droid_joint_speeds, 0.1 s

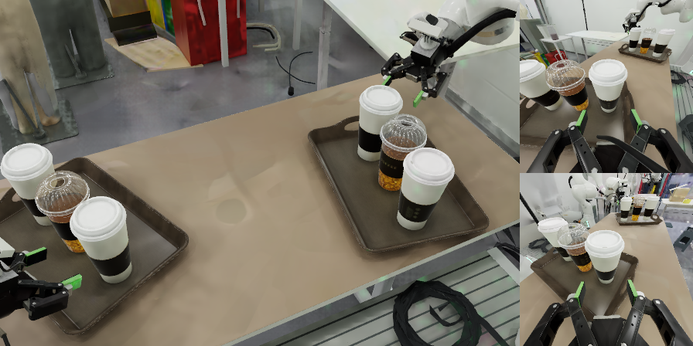R joints 116 -70 -104 -84 -4 86 -102, 573 -381 123, -38 83 -41, 91 41 0, 83. L joints -40 -61 77 -163 -12 145 98, 409 413 121, 45 -79 -43, -87 -49 0, 83. Camera -168 309 826, 65 -29 -71, -41 -91 0

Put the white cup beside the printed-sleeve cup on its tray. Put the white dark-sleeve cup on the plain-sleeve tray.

done
